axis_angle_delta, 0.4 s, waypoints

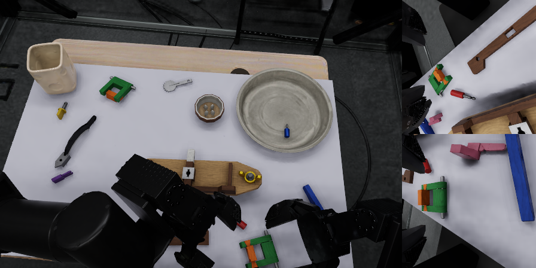R 219 -118 62, -15 48 -86, -95 -30 0, 82. L 215 -15 125, -22 -45 -86, 87 -49 3, 66. Camera 155 21 759, 41 3 -91, 7 -100 0

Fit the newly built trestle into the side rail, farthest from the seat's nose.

right position: -0.1 1.7 -2.9; rotation: -0.96 -0.26 0.01 1.3; gripper: 7.2
left position: 0.0 0.0 0.0; gripper: 6.7
